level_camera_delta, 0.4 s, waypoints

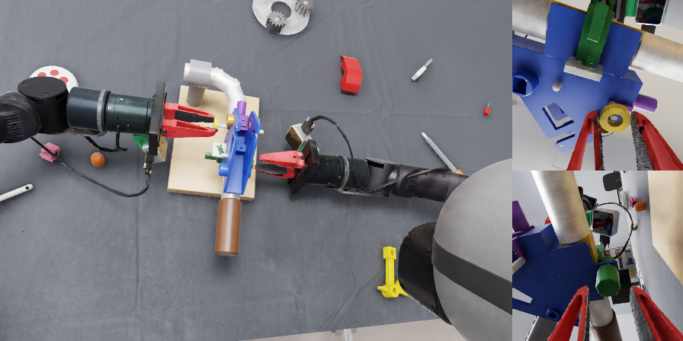R 164 610 231, -100 -7 -1, -6 97 -23, 26. L 53 539 266, 100 -2 -3, 3 29 96, 21. Camera 700, 22 92 33, 97 -24 0

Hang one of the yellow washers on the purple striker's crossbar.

R500500500500500500499 L506500499500501500479
